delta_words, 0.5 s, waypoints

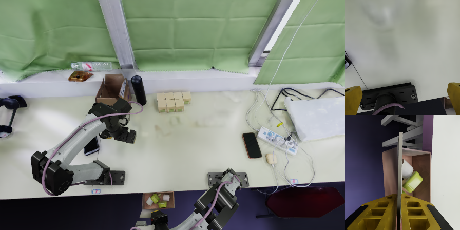R -68 932 -18, -35 76 54, -5 -60 80, 4. L -235 805 301, -1 100 -1, 98 0 -19, 94. Camera 967, 1 88 47, 100 -1 0

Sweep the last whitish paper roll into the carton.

R left 5 up 96 away 9 tipnear 1 tipleft 2 close 4 L right 0 tipaway 0 open 1
